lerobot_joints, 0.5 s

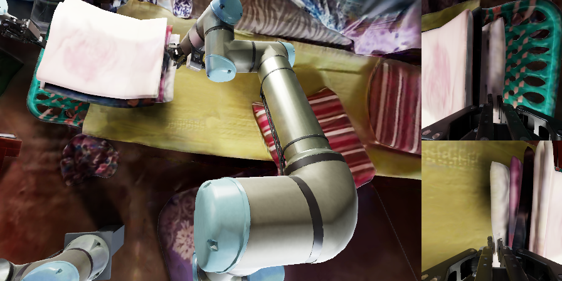R joints 91 -59 84 -118 -64 8, 684 -29 149, 5 45 -89, 8 89 46, 9. L joints 98 -48 59 -94 -117 16, 726 414 166, -5 -45 -89, 8 89 -45, 9. Camera 278 -71 836, 17 -11 -98, -2 -99 11
{"right_j1.pos": 90.7, "right_j2.pos": -59.2, "right_j3.pos": 83.9, "right_j4.pos": -118.5, "right_j5.pos": -63.7, "right_j6.pos": 7.6, "right_grip.pos": 10, "left_j1.pos": 98.5, "left_j2.pos": -48.0, "left_j3.pos": 59.3, "left_j4.pos": -94.3, "left_j5.pos": -116.5, "left_j6.pos": 16.3, "left_grip.pos": 11}

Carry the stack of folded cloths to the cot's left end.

{"right_j1.pos": 93.4, "right_j2.pos": -56.7, "right_j3.pos": 81.7, "right_j4.pos": -120.1, "right_j5.pos": -64.0, "right_j6.pos": 10.6, "right_grip.pos": 0, "left_j1.pos": 100.8, "left_j2.pos": -45.0, "left_j3.pos": 55.0, "left_j4.pos": -92.0, "left_j5.pos": -116.1, "left_j6.pos": 18.7, "left_grip.pos": 0}
